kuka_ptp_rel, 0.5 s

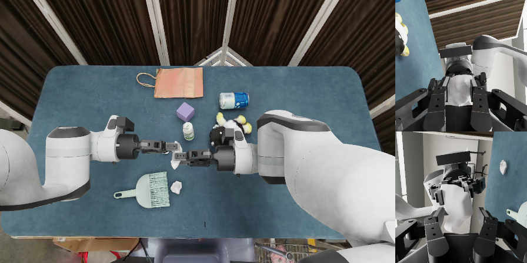R joints 20 16 -15 -143 95 88 -118, 398 41 206, -4 100 -1, 6 0 -100, 53. L joints 13 16 -4 -141 -83 88 34, 428 58 218, 2 -100 0, -20 -1 98, 28. Camera 225 -20 849, 38 2 -93, 4 -100 0

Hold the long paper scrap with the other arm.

R: PTP_REL {A1 -0.37, A2 -0.24, A3 0.43, A4 -0.17, A5 0.12, A6 0.36, A7 -0.11}
R: GRIP(0.3)
L: PTP_REL {A1 0.05, A2 0.06, A3 -0.13, A4 0.07, A5 0.00, A6 0.24, A7 0.00}
L: GRIP(0.1)
